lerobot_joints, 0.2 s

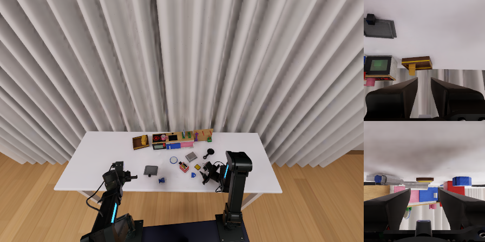R joints -8 124 18 64 -40 -30, 324 -177 28, 65 56 -50, -65 76 0, 44. L joints 20 59 18 1 14 13, 285 312 154, 77 2 -64, -2 100 1, 18. Camera -112 -5 1016, 68 -4 -73, -6 -100 0
{"right_j1.pos": -8.5, "right_j2.pos": 124.3, "right_j3.pos": 18.3, "right_j4.pos": 64.4, "right_j5.pos": -39.8, "right_j6.pos": -30.3, "right_grip.pos": 53, "left_j1.pos": 19.6, "left_j2.pos": 58.9, "left_j3.pos": 18.0, "left_j4.pos": 0.5, "left_j5.pos": 14.1, "left_j6.pos": 12.9, "left_grip.pos": 21}

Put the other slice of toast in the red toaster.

{"right_j1.pos": -5.6, "right_j2.pos": 128.0, "right_j3.pos": 21.1, "right_j4.pos": 66.7, "right_j5.pos": -37.7, "right_j6.pos": -27.7, "right_grip.pos": 54, "left_j1.pos": 19.6, "left_j2.pos": 58.9, "left_j3.pos": 18.0, "left_j4.pos": 0.5, "left_j5.pos": 14.1, "left_j6.pos": 12.9, "left_grip.pos": 21}
